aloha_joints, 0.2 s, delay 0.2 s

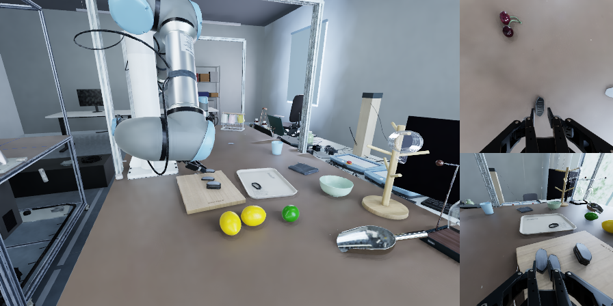R joints -12 -78 116 -122 35 137, 232 -258 60, 79 -23 -57, -29 -96 0, 29. L joints -39 -89 -105 -115 -116 -121, 379 441 46, 0 0 -100, 86 -51 0, 33. Camera 49 -1247 464, 29 91 -31, 95 -31 0
[-0.680, -1.558, -1.835, -2.013, -2.026, -2.104, 0.38, -0.206, -1.364, 2.021, -2.125, 0.610, 2.395, 0.33]

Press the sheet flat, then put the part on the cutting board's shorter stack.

[-0.680, -1.558, -1.835, -2.013, -2.026, -2.104, 0.38, -0.229, -1.429, 2.048, -2.118, 0.616, 2.440, 0.00]
